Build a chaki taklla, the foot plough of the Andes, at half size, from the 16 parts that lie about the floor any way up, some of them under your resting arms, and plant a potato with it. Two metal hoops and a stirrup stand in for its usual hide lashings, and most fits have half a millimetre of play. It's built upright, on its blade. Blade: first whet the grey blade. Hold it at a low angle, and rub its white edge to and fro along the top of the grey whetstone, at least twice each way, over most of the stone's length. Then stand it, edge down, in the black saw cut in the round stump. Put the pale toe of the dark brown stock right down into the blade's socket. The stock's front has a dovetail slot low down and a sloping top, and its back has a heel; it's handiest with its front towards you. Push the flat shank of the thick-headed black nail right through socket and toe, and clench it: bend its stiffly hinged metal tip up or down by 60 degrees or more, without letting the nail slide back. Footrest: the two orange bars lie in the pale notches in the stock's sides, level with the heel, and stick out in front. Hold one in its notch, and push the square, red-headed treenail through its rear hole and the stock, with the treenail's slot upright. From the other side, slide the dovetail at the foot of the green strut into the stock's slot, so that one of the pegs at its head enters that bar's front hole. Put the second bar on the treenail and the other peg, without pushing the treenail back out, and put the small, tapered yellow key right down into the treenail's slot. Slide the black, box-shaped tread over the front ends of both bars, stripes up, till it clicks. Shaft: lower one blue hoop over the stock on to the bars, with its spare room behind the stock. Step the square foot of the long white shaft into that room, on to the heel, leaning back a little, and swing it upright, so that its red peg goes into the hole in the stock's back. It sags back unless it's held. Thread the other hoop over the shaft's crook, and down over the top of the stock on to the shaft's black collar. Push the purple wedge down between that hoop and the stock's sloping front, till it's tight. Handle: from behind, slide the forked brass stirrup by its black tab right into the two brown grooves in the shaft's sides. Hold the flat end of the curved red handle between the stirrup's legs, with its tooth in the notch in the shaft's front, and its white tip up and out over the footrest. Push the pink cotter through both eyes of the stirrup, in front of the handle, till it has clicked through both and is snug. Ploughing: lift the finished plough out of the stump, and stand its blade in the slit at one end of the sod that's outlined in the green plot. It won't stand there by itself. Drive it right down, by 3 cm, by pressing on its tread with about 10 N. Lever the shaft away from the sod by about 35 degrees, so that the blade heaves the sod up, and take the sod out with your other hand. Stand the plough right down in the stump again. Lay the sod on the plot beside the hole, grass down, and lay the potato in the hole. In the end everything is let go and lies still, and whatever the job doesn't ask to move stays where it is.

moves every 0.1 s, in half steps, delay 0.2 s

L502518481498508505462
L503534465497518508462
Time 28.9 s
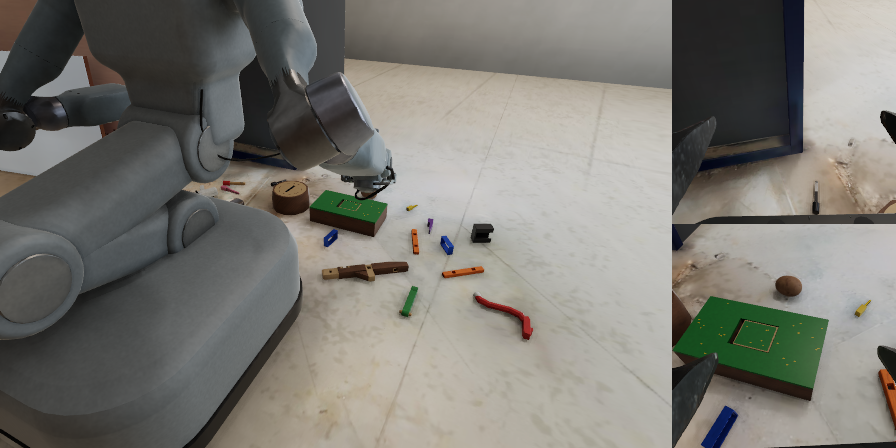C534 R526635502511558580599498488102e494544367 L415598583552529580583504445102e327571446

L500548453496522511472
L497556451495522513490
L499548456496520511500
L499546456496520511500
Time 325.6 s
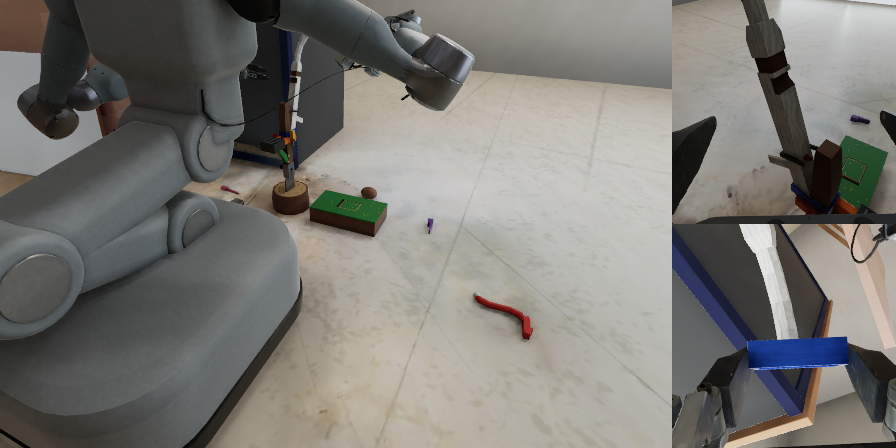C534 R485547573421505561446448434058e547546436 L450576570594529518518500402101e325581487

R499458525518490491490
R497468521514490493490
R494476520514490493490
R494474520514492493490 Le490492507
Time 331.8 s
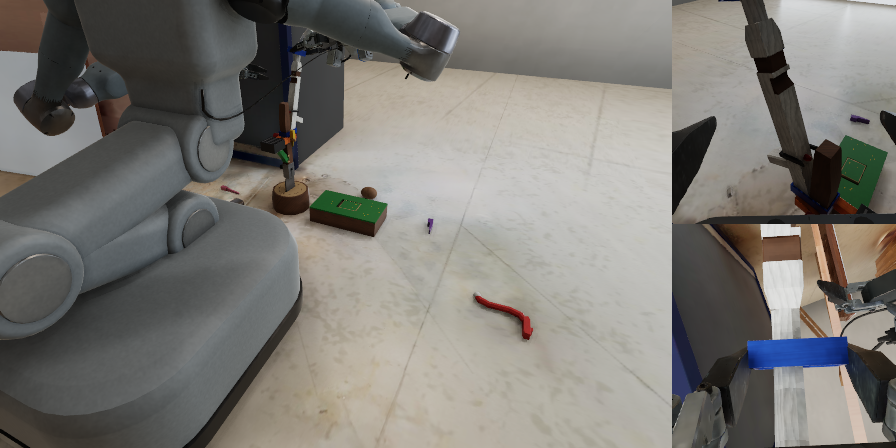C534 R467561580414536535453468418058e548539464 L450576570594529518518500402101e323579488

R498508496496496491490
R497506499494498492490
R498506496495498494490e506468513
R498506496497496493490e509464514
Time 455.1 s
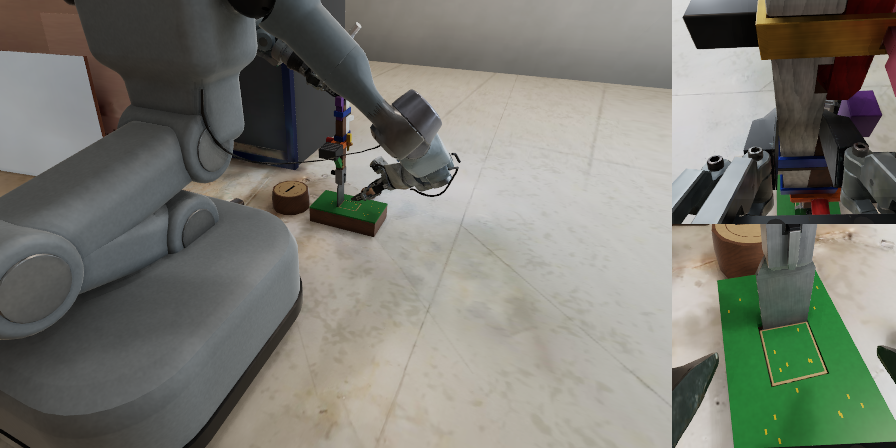C534 R520661531439559552561494579096e532565425 L509587546578552466457504410024e362523570

R489400468498486487460
R484392466493488490460
R477392466490490494460
R475390470486494498468
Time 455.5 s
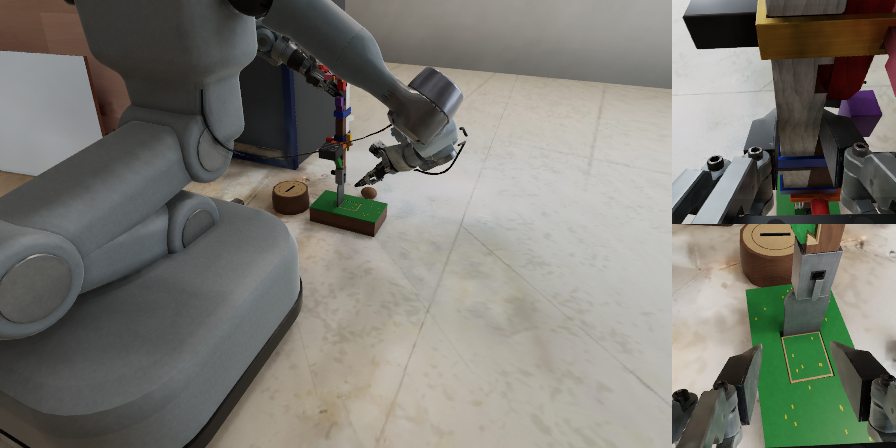C534 R519645524440566546556492583039e539552415 L509587545578552466457504410024e362523570

R473390471481498502482
R461394483482496500500
R455400493483492492500e516452497
R441412515492484484500
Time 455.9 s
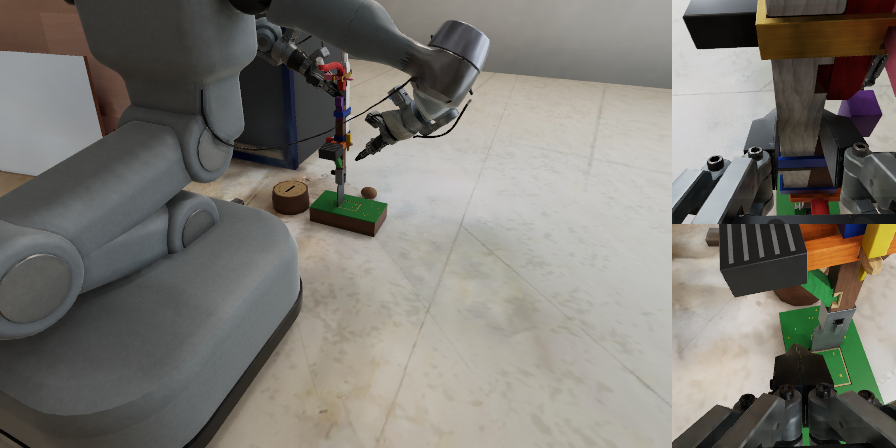C534 R515624518440571537554502584000e545536410 L509587545578552466457504410024e362523570

R437426530501476475500
R442464527503480483500
R456498519503488492500
R471514509499494494500
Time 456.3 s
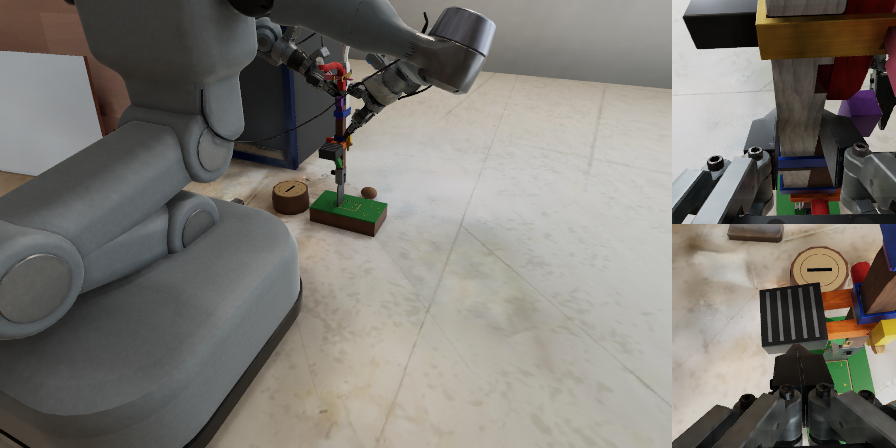C534 R505609520446580526545501589000e547533412 L509587545578552466457504410024e362523570

R479508508
R486508507
R490512502
R495514503e503496505
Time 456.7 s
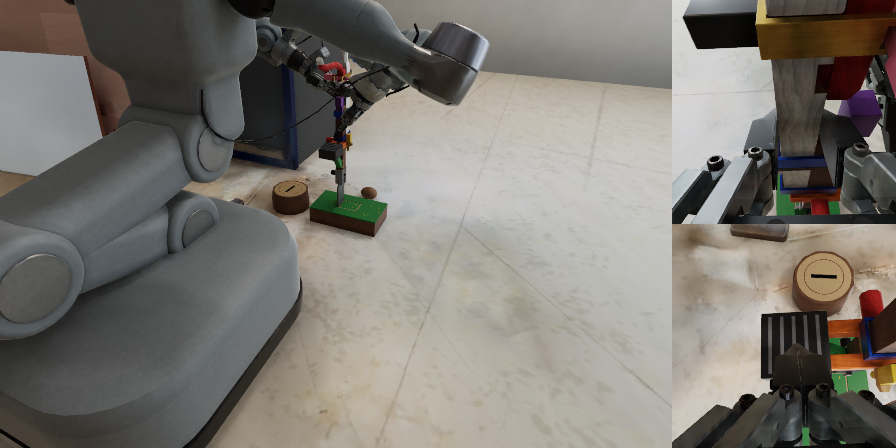C534 R500611523448582524541499591000e547538416 L509587545578552466458504410024e362523570

R495514503e504496505
R498514501
R499512503
R499508503
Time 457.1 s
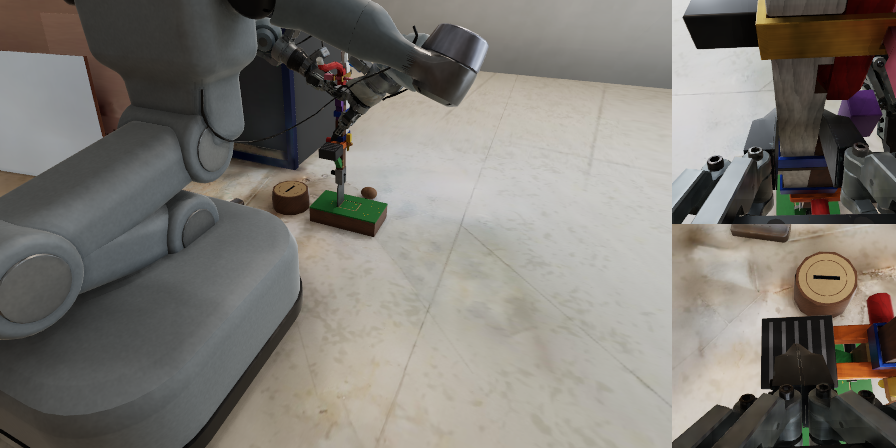C534 R498614523448582524541500591000e547538417 L509587545578552466458504410024e362523570

hold
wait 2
R501506502
R501510502
R500510500
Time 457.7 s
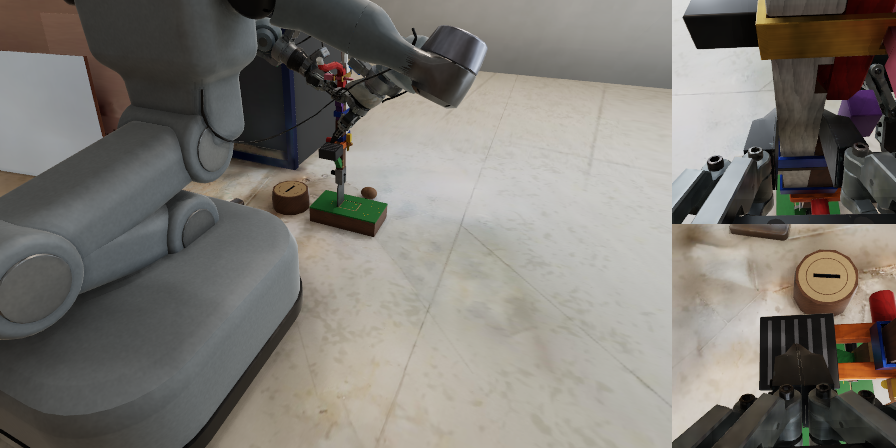C534 R498615523448582524541499591000e546539417 L509587545578552466458504410024e362523570

R500510500
R500512500
R499512498
R499512498
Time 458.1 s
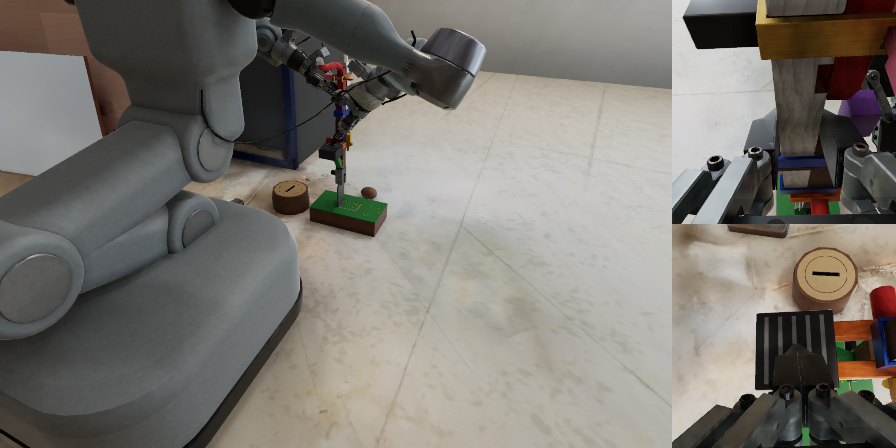C534 R498617524448582524541499591000e546540417 L509587545578552466458504410024e362523570

R499512498
R499518498 L500506500
R501522497 L502510499
R503524496 L502512499
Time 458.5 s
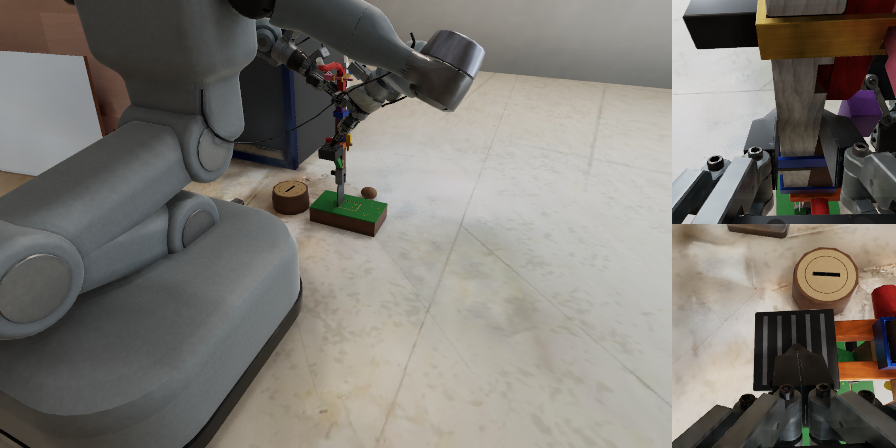C534 R498618524448582524541499591000e546541417 L509587546578553466458504410024e362523570

R503522496 L504510498
R503522496 L504512498
R503524496 L504512498
R503524496 L504512498
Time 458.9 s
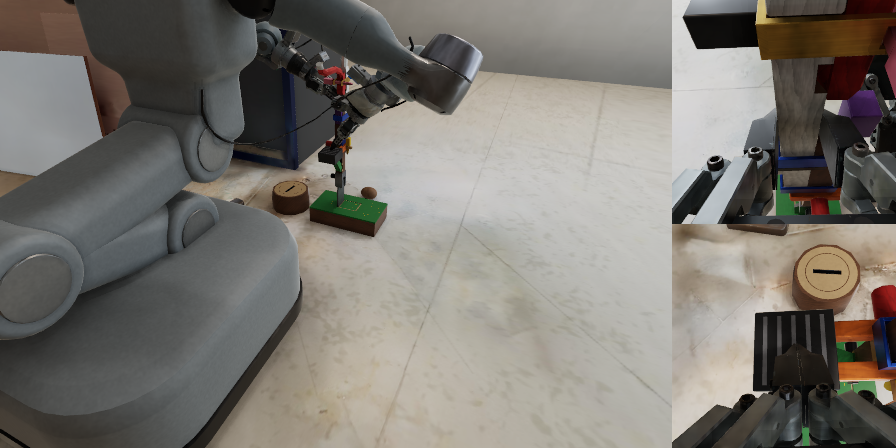C534 R497621524448582524541499591000e545542418 L509590546578553466458504409024e362524570

R503522496 L504510498
R503522496 L504510498
R503522496 L504510498
R503516496 L504506498
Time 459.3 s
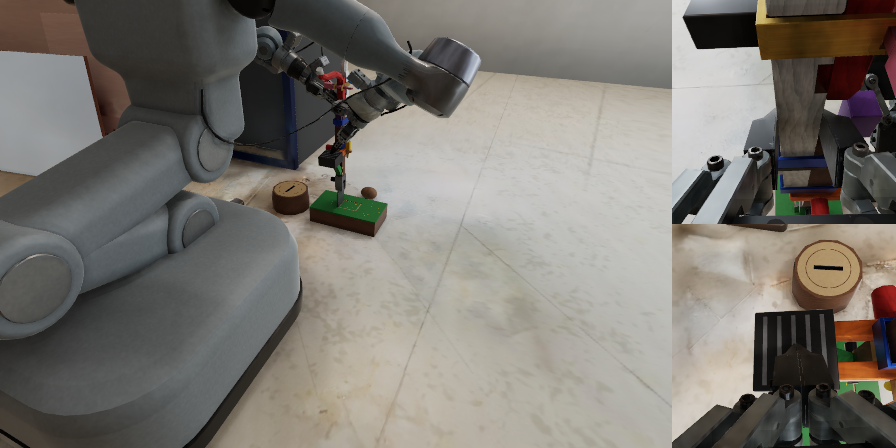C534 R497624524448582524541499591000e545544418 L509593546578553466458504409024e363526570

R503516496 L504502498
R503520496 L504500498
R503518496
R504514494 L504496498
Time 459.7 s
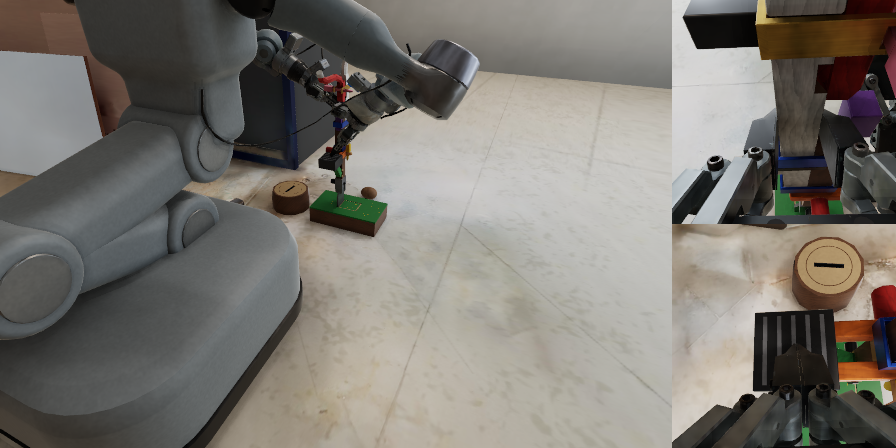C534 R497626524448582524541499591000e544545418 L509595546578553466458504409024e363526570

R504514494 L504496498
R504514494 L504496498
R500500500500500500500 L500500500
hold
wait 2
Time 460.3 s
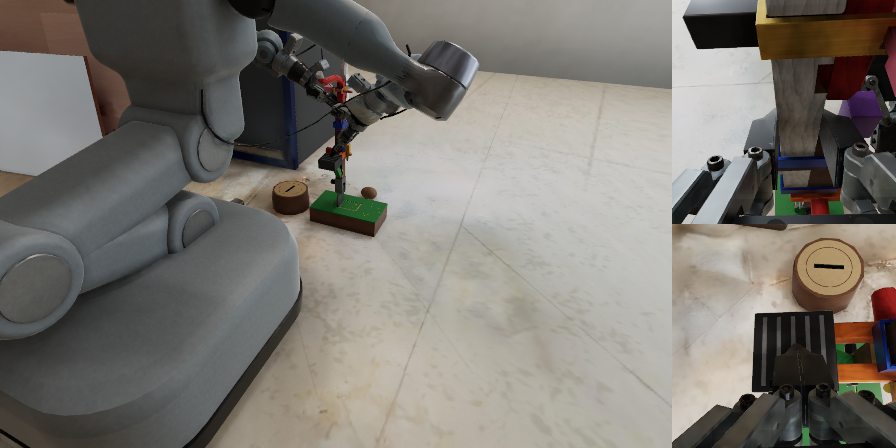C534 R497626524447581525541499591000e544545418 L509595546578552466458504410024e363527569

hold
R502484499
R504468498
R515446495
R523432493
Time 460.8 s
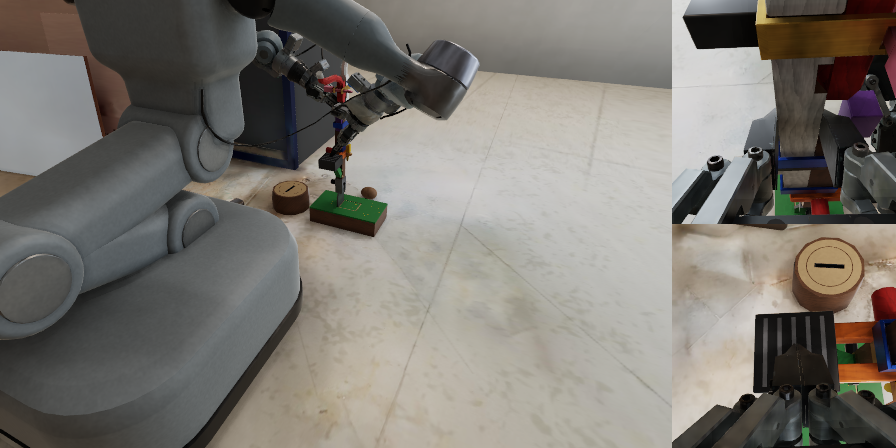C534 R497625524447582524541499591000e545544418 L509595546578552466458504410024e363527569

R524440495 L486500507498500496490
R518452496 L471500514496500491490
R510474498 L457502522493498486490
R504488500 L451504523491498482490
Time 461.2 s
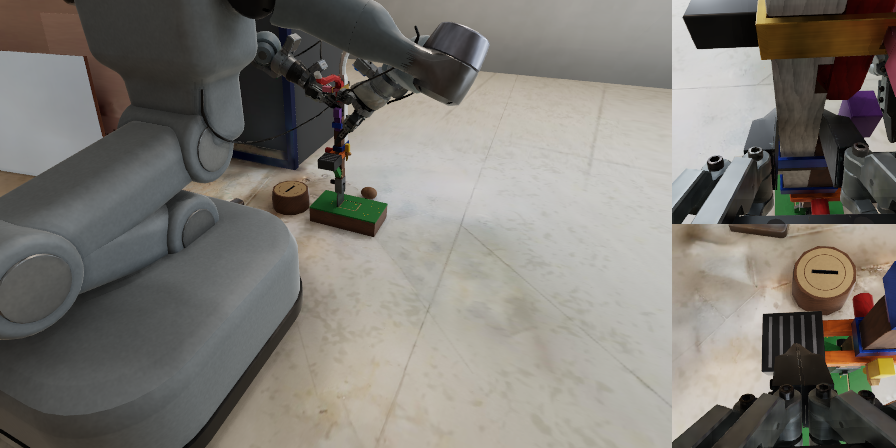C534 R501614522447582524541499591000e547537416 L507595547579550465457504410024e361527569

R500494500 L448506525491500482490
R499494498 L448508525491500482490
R499494498 L450510526491498482490
R500496500 L450512526491498482490
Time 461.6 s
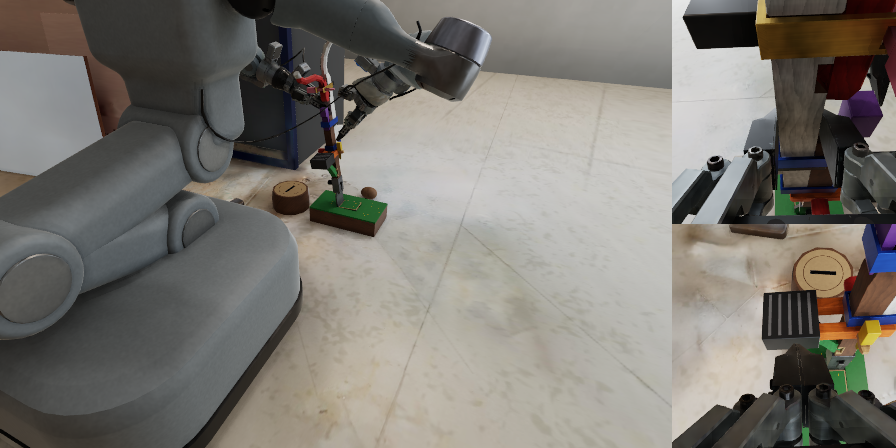C534 R502613522448582524541499591000e547536416 L497596551585538462458504410024e351531566

R500496500 L453512527491498482490
R500496500 L454512528490498483490
R498496501 L454514528491498482490
R500496500e505488502 L454516528491498482490
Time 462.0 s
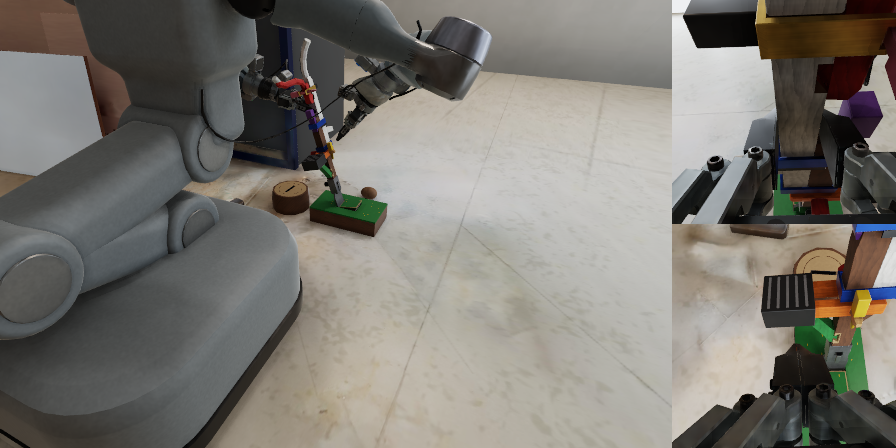C534 R502612522448582524541499591000e547535415 L486599555589524460458504409024e344536562

R500496500e505486502 L454520528491498482490
R502496499 L460520528491498482490
R498496501 L476512520495498489490
R499496503 L484508517498498490490
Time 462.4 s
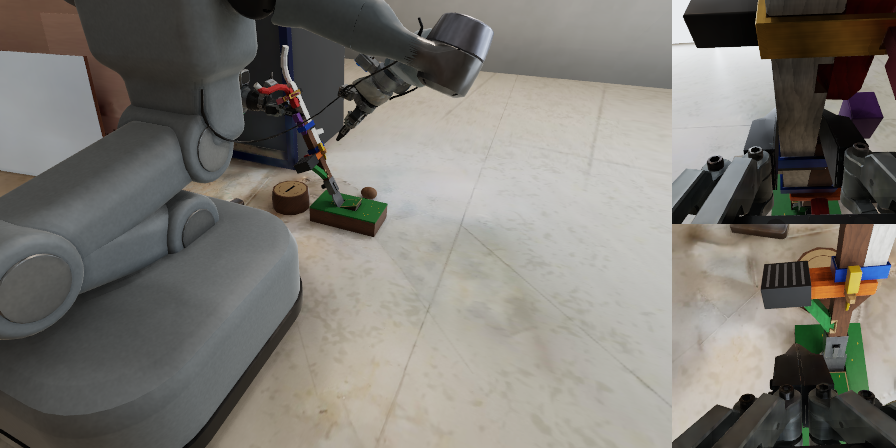C534 R502612522448582524541499591000e548534416 L476603559591510459459504409024e341542558

R501496502 L483506515497500488490e498542477
R500496500 L482508517496498491490e495546471
R498496501 L488504517496496491490
R498496501 L493500512497498493490
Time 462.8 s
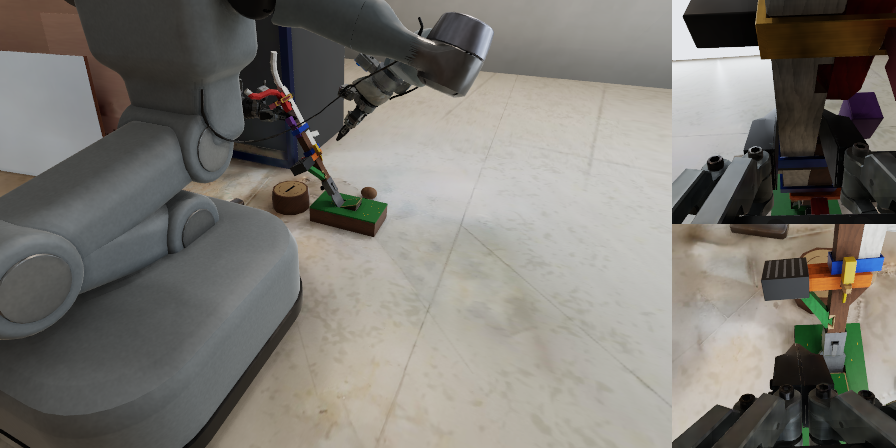C534 R502612522448582524541499591000e548534416 L471606562591502459459504409024e341548555

L494498512
L494498512499498494490e500528480
L493498512498498492490e499536474
L493500514497498493490
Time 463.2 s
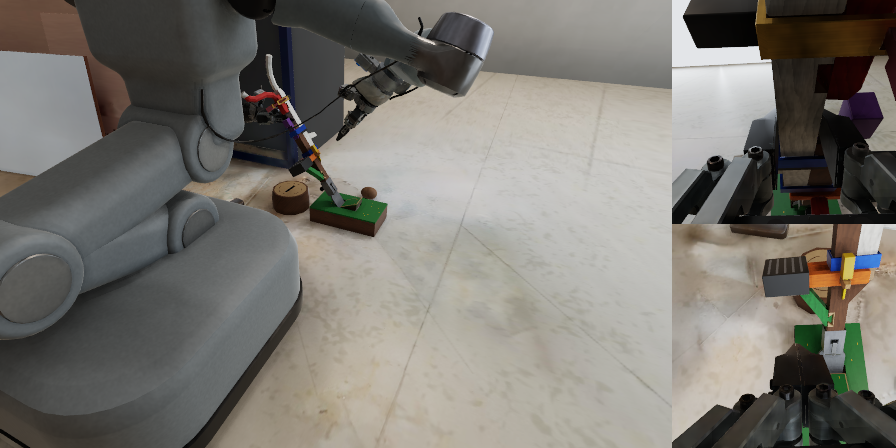C534 R502612522448582524541499591000e548534416 L469608563591499459459504409024e341553552

L497498512
L500494509
L502492508e498512490
L503490507e498512490
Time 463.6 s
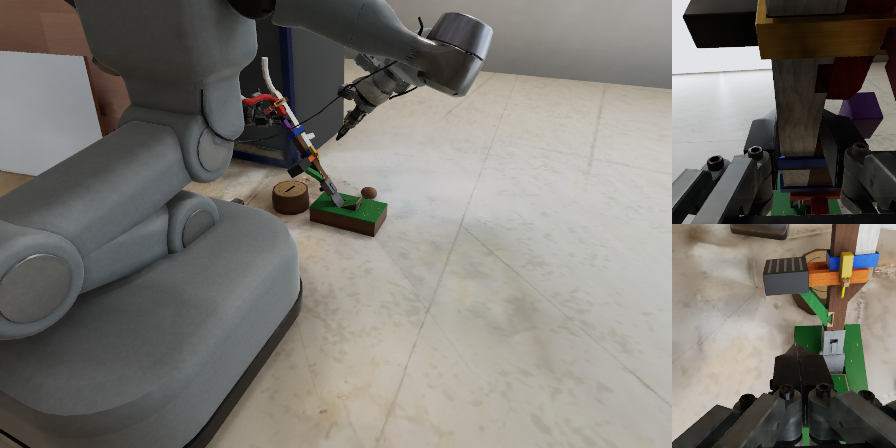C534 R502612522448582524541499591000e548534416 L467609564591495459459503409024e342558549

L503490507
L503490507
L503490507
L503490507
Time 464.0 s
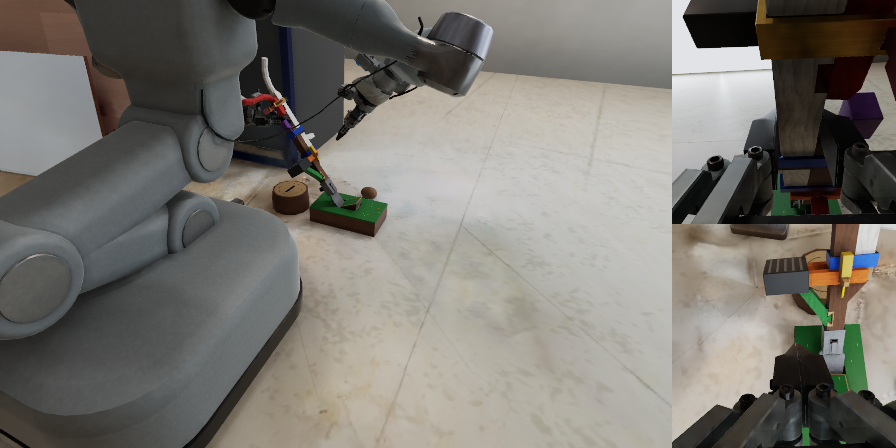C534 R502612522448582524541499591000e548535416 L467609564591495459459503409024e341559548

L503490507
R511522504498500496540 L503490507
R519542508497500495540 L503492505
R523560511496502495540 L502494504
R527568511495502494540 L504494503
R524560509497500493540 L504496503
R522558509497500493531 L501496502
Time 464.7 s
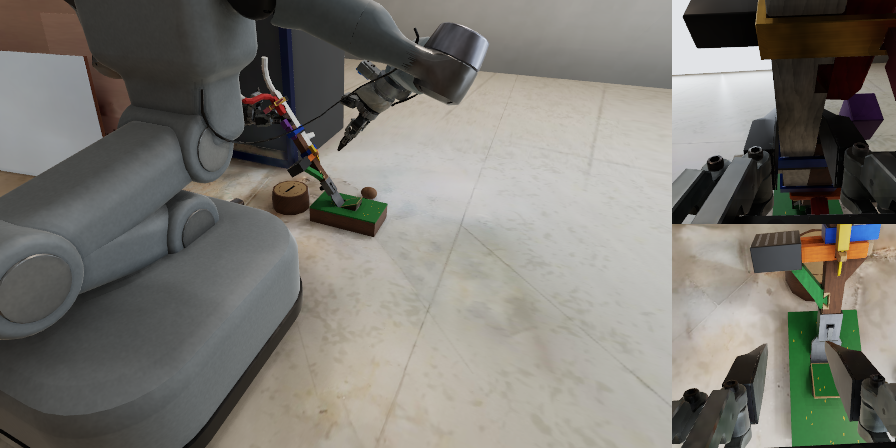C534 R507622524452585523541499591052e547540419 L467609564591495459459504409024e341559548

R526564512497500493516 L501496502
R523562511496502495506 L503496501
R527562510495502494500 L503496501
R527566511496500491500 L501496502
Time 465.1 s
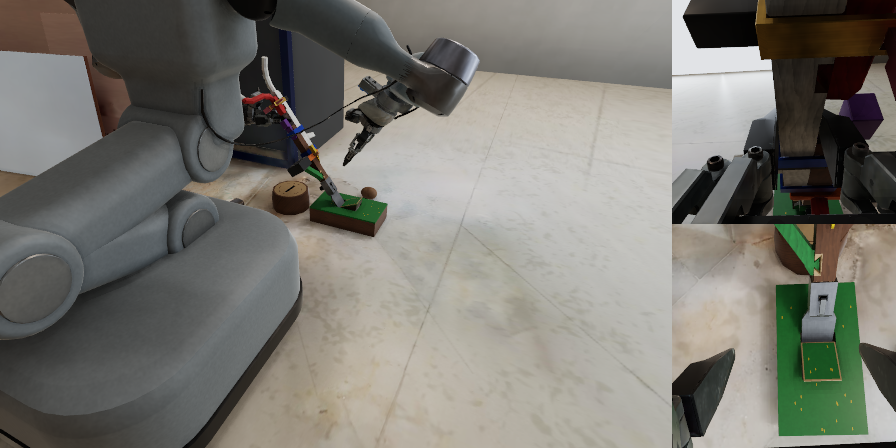C534 R512632526456587521541498591083e545545423 L467609564591495459459504409024e341559548

R523562511497500493500 L501496502
R525564510495502494500 L503496501
R529566511495502494500 L503496501
R525562510497502493500 L503496501
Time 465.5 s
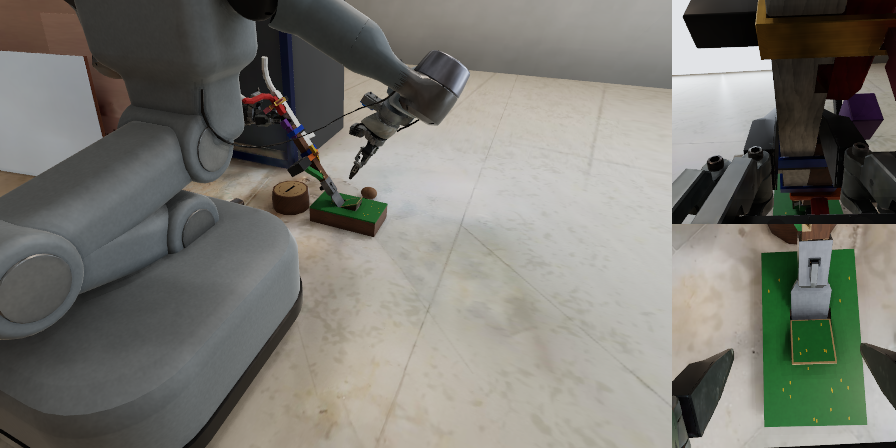C534 R518646529462591519541499591084e543551429 L467609564591495459459504409024e341559548

R519554508497502495500 L501496502
R510546506498500496500 L501496502
R509540505
R506532504498500496500
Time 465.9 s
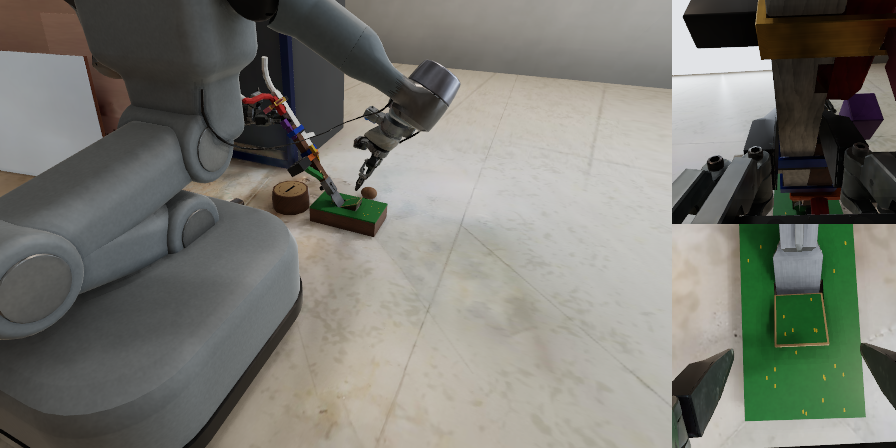C534 R522655531465592517542499591084e541555433 L467609564591495459459504409024e341559548

R506526504
R498520505
R496520502
R495518503
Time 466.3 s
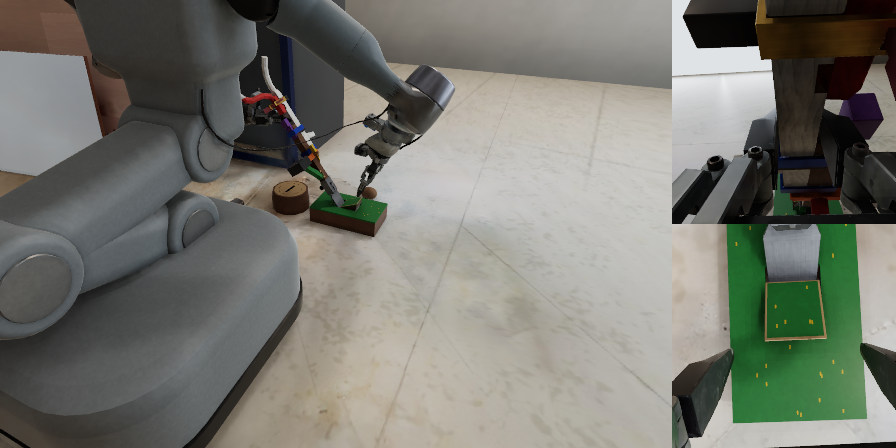C534 R523660532467593517542498591084e540558436 L467609564591495459459504409024e341559548

R494518501
R492518502
R494516501
R496510500
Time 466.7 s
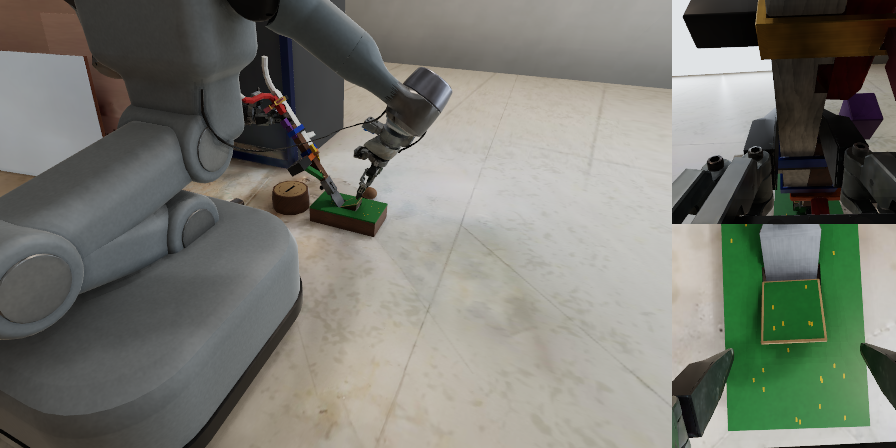C534 R523663532467593517542498591084e539559437 L467608564591495459459504409024e341559548

R499506498
R497504499
R497504499
R497504499
R497504499
R497504499
R497504499
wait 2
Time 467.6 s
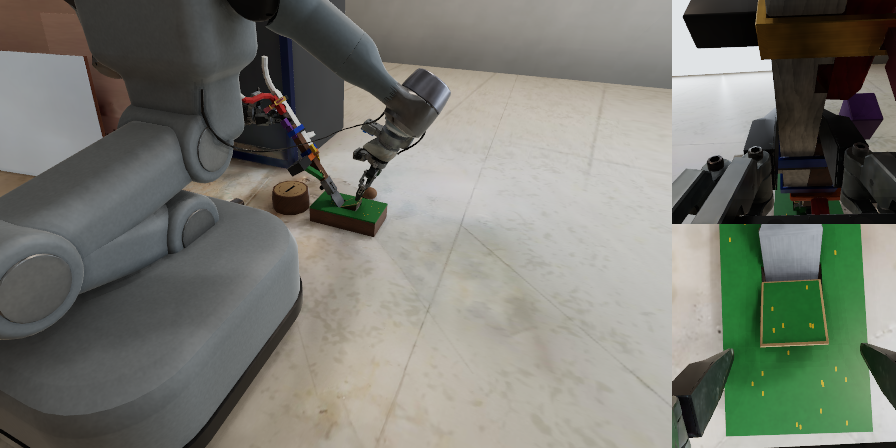C534 R522664532467593517541498591084e539560437 L467608564591495459459504409024e341559548

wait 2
R496516500500500500488
R492526502500500500488
R491528500498500501491
R494522501
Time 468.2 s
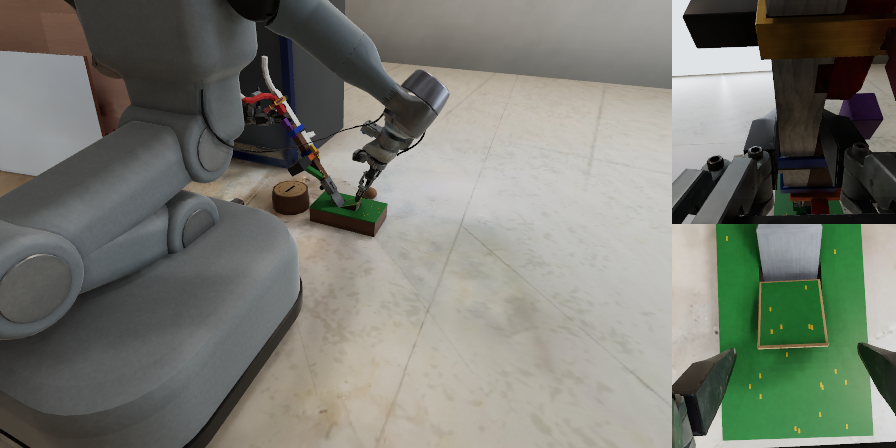C534 R521666533467593517541498591078e538561438 L467608564591495459459504409024e341559548

R496516502
R497512504
R497510504
R497512504
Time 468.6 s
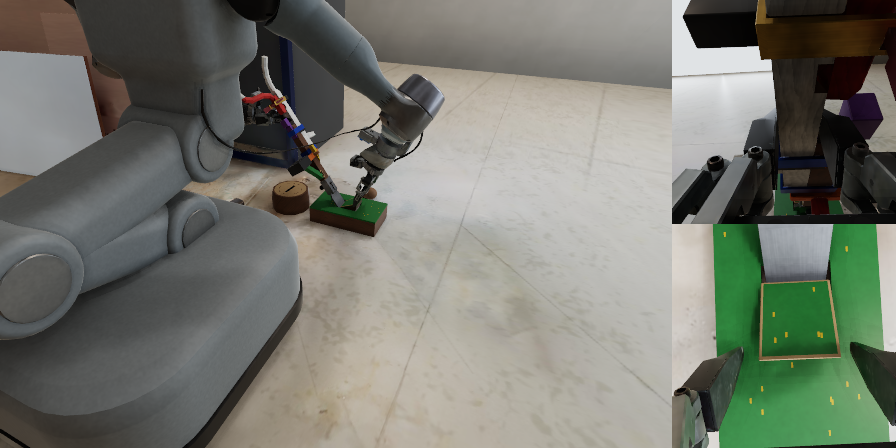C534 R520671533467593516541499591072e537563439 L467608564591495459459504409024e341559548

R497512504
R497510504
R499504503500500500460
R501500502501500502460
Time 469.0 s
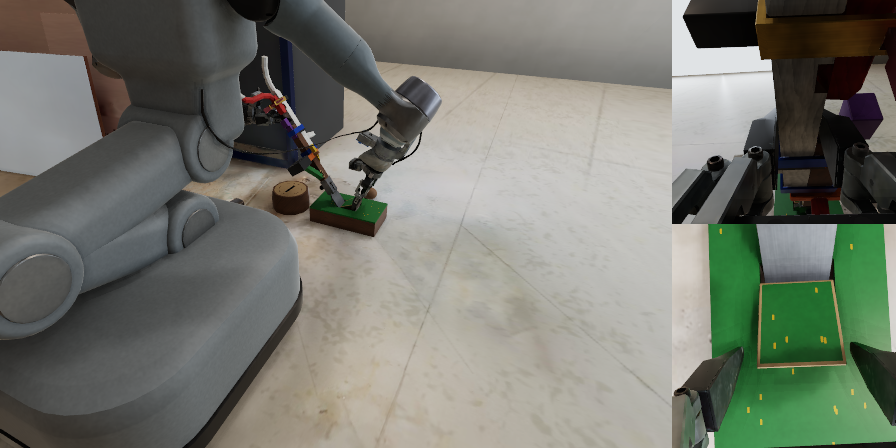C534 R519674533467593516541499591072e536564440 L467608564591495459459504409024e341559548

R502498504500500500460
R499498498500500500460
R499498498500500500460
R499498498500500500460
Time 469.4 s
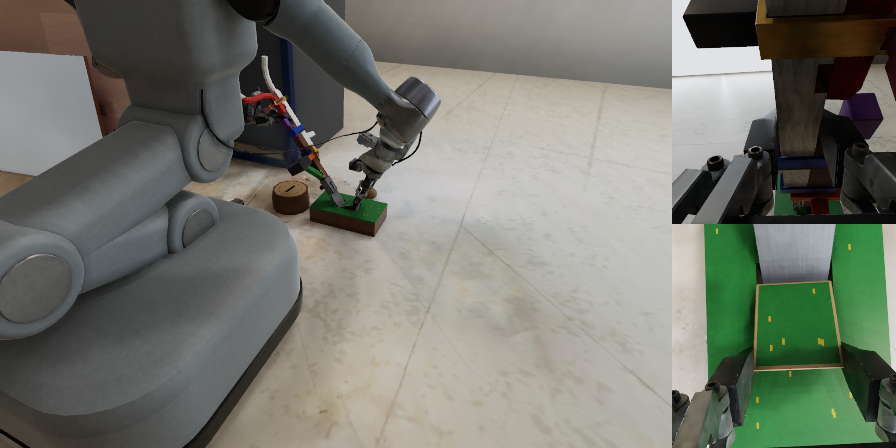C534 R519674533467593517541499591053e535564441 L467608564591495459460504409024e341559548

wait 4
R505480497
R511464495
R514450493
R514446493
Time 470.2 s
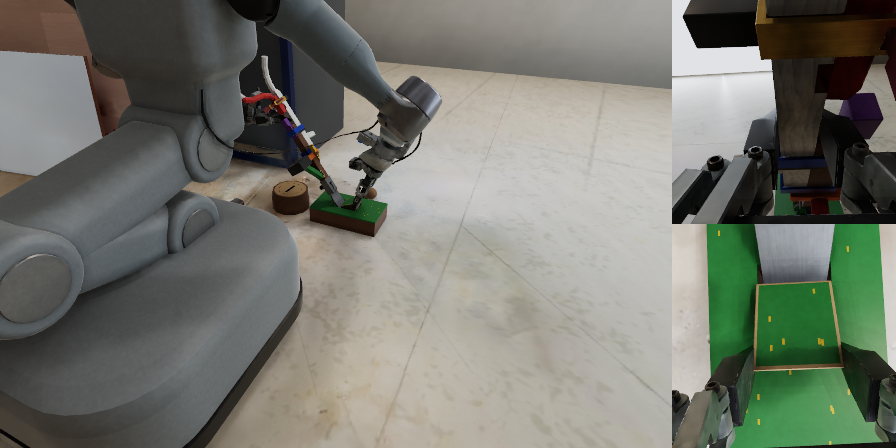C534 R520672533467593517541498591053e536563440 L467608564591495459460504409024e341559548

R513450494
R510458498
R505476502
R505488506
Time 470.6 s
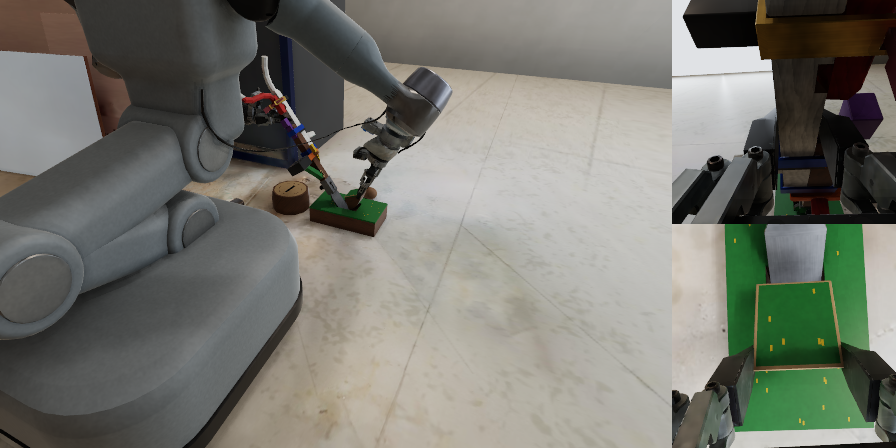C534 R522662531467593516541499591053e539559436 L467608565591495459460504409024e341559548

R503494505
R504494505
R504496505
R504496505
R504496505
R504496505
R504496505
R504496505
R504498503
hold
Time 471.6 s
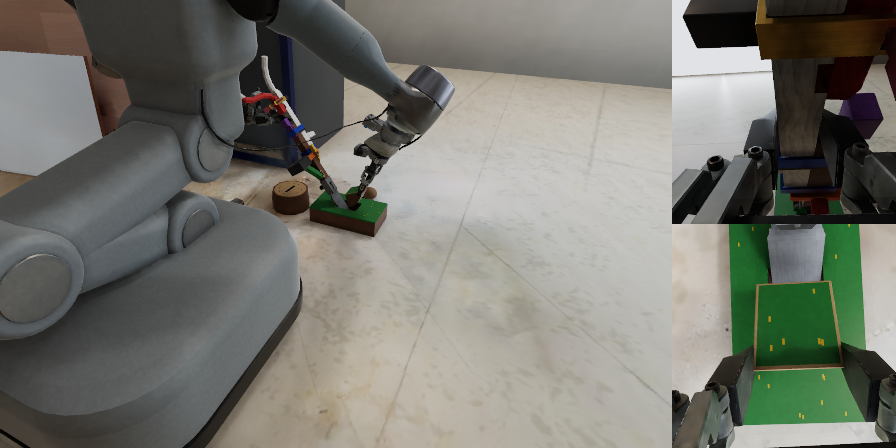C534 R523660531467593516541499591053e540558436 L467608565591495459460504409024e341559548

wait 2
L493486503
L486470507
L482452509
L484444508e462484489
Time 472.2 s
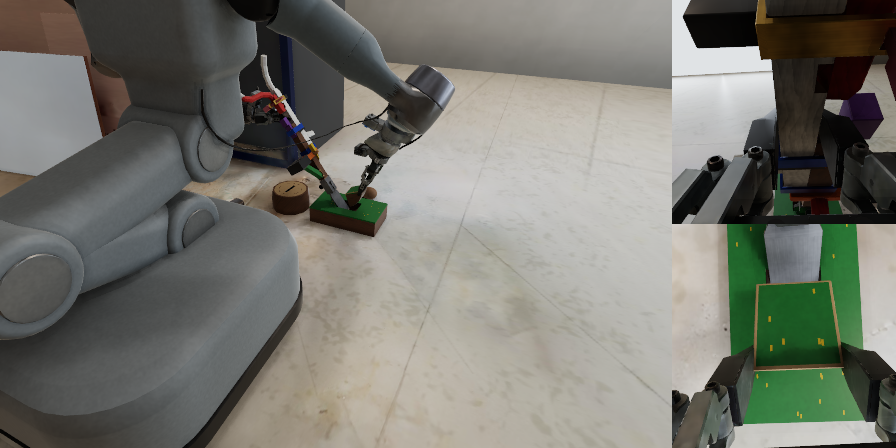C534 R523660532467593516541499591053e540558436 L466607565591495459459504409024e340558548

L497434499502500504490e458478491
L510428493503500507490
L514430487505502506490
L517428485508502507490
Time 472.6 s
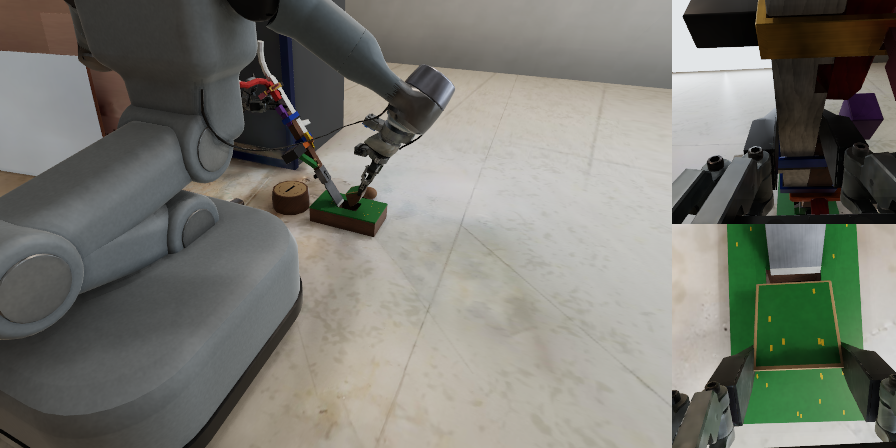C534 R523660532467593516541499591053e540558436 L464597567592498461461503408024e332553547

L518428483508504512490
L518426483507504510490
R477496498499504507490 L510424480510504513490
R454492495500508513490 L500424480515506517490
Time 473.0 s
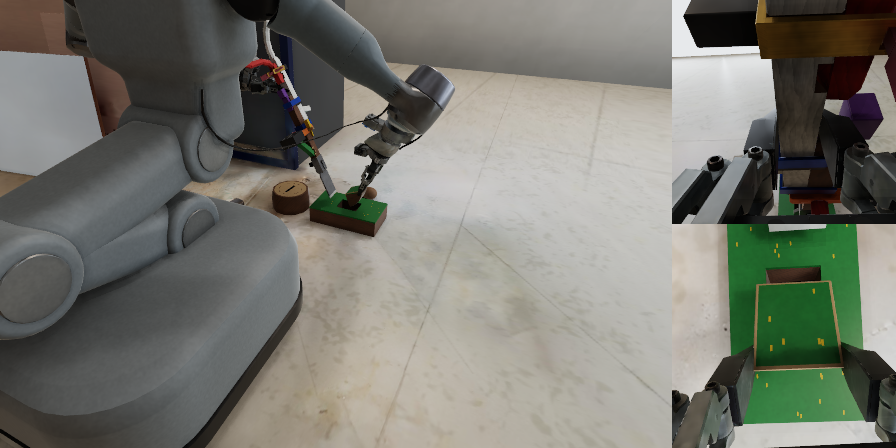C534 R523660532467593516541499591053e540558435 L467584565591508460460503408024e326544549

R453494494500506513490 L498430486515506513490
R446494493501508515490 L498446487514504511490
R433490494500512520490 L493464486514504516490
R422490488500510520490 L491466486515506517490
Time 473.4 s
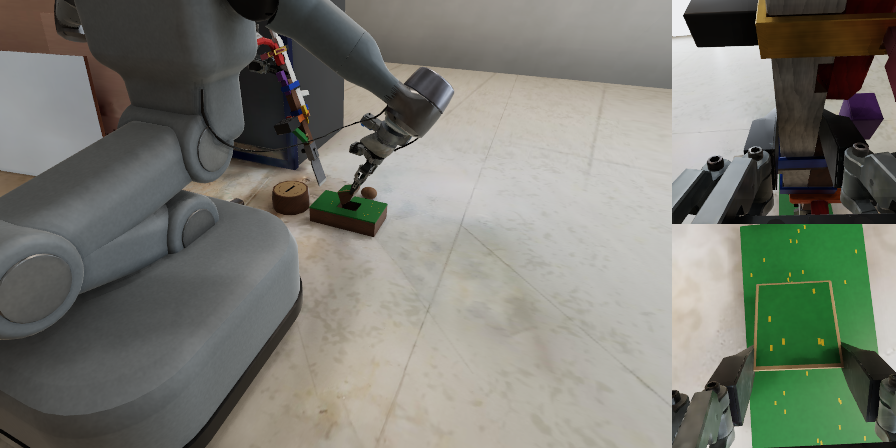C534 R515659531460590518546502589053e539559434 L467571563589522459457506410024e322535550

R453494494501506511490 L496472491509504509490
R449492495500506513490 L496490491509504509490
R435488498500510520490 L491510491511504515490
R418490490499510522490 L489510490514504516490
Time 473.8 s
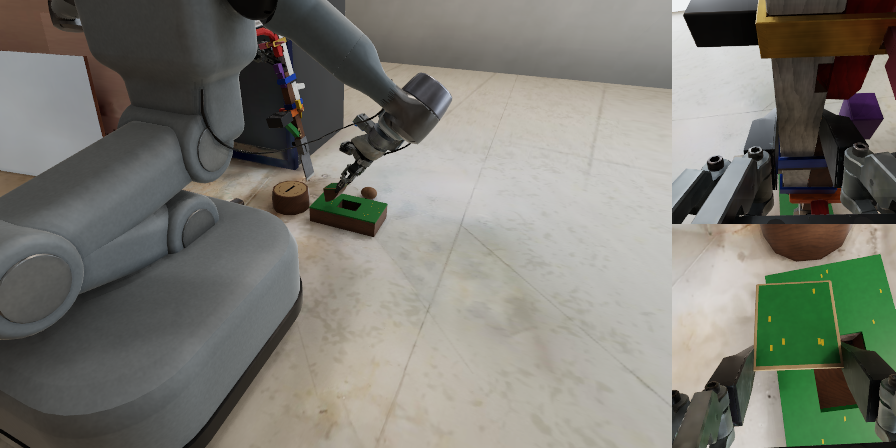C534 R503656530450584522552508585053e537560429 L465567561584536460454509412024e320529551

R447496492500506513490 L493504490509502509490
R449494495502506513490 L494514492506502508490
R435488498502510519490 L492528493509504514490
R417488488499510522490 L491534491509504515490e507484510
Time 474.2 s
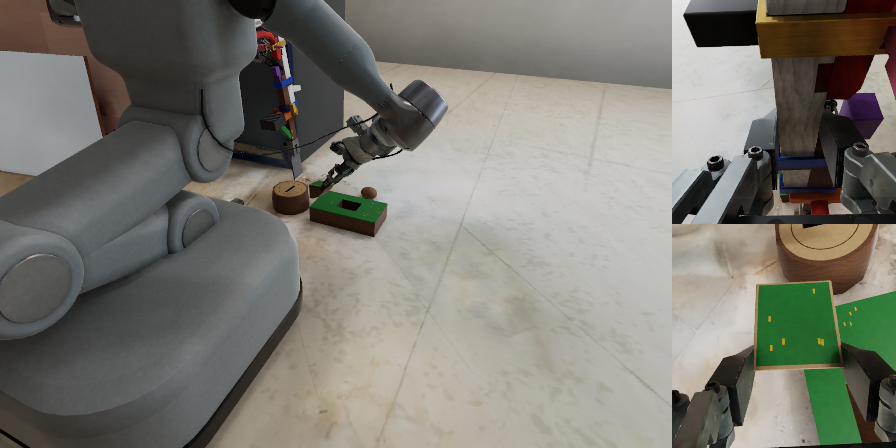C534 R493655529443578525555514582053e535562426 L464568560581545461452511413024e319527551

R447494490500506513490 L498516490506504508490
R455492495501506511490 L498516496
R453490498500508513490 L499520498
R446492493501506515490 L499524498
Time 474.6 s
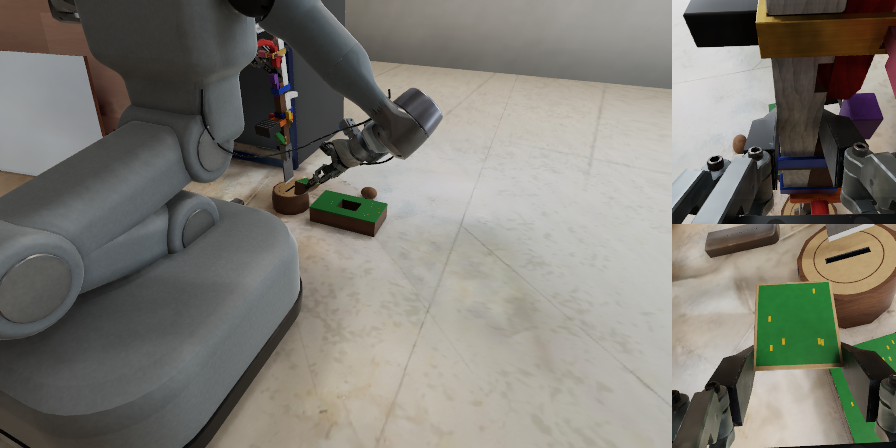C534 R481653528436571530559520578053e531565422 L463573558576553462449512415024e320525552

R455496495501506511490 L499522498
R467496496500504509490 L500516500
R471494498500502509490 L500510500
R475494499501502506490 L500506500
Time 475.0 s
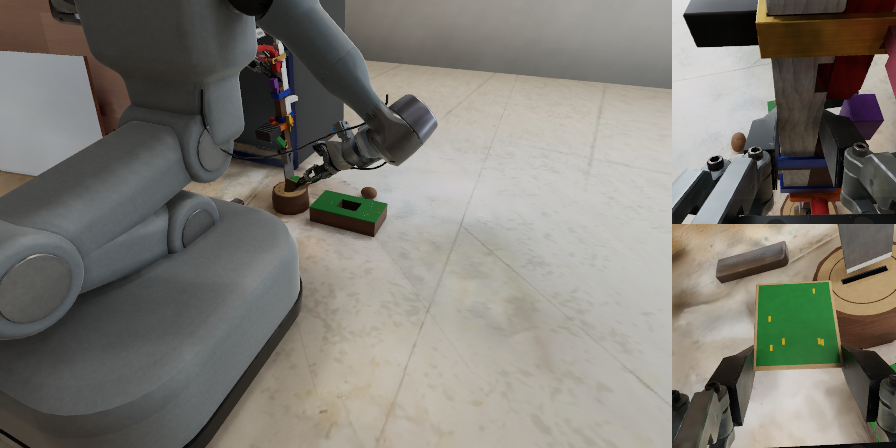C534 R473652527432566533561525576053e529566419 L462576558576553462449512415024e320526552

R477496498500502504490
R479496497500502504490
R479496499501502506490e485512492
R479498497501502506490e482512491
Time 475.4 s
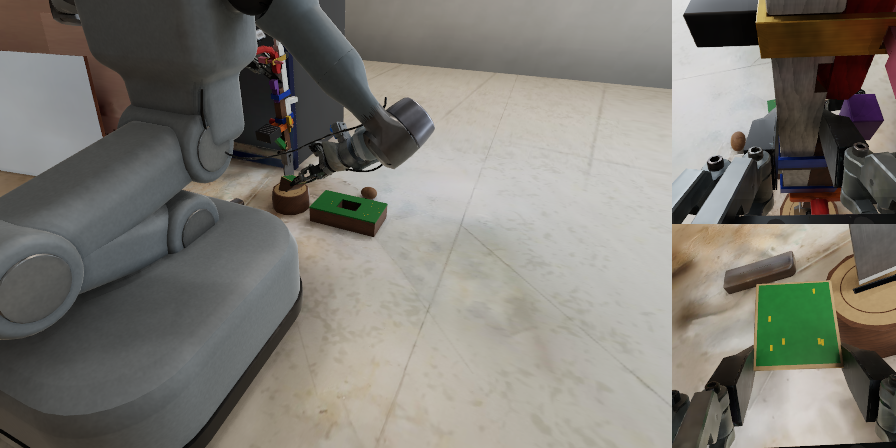C534 R469651526430563534561527575053e528567418 L462577558576553462449512415024e320526552

R481498498
R490500498
R494498501
R494498501
